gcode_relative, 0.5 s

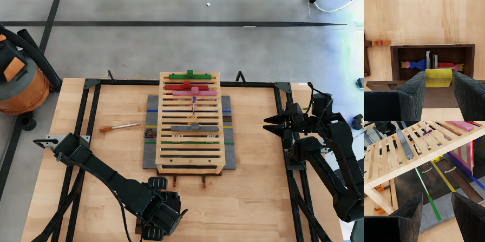R 72 -291 214, 18 91 -37, 90 -30 -31, 30. L -226 85 156, -1 -18 -98, -100 3 1, 26. Camera -297 12 1047, 41 1 -91, 2 -100 0

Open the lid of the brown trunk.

T2 G91 G1 X1.1 Y18.3 Z11.3 A-7.4 B0.0 C0.0 S21.8
